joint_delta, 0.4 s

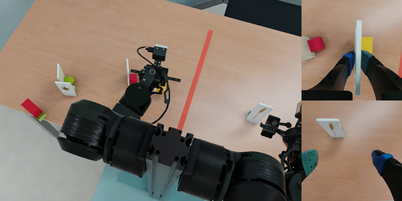R joints -24 36 25 119 43 -1 -61, 255 -292 221, 64 -2 -77, -3 -100 0, 74. L joints -11 -3 13 85 -2 20 63, 351 128 117, 53 8 -85, 11 -99 -2, 5. Camera -108 -5 970, 38 13 -92, 33 -95 0

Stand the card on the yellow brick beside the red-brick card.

R500500500500500500500501 L498482529455468520448495
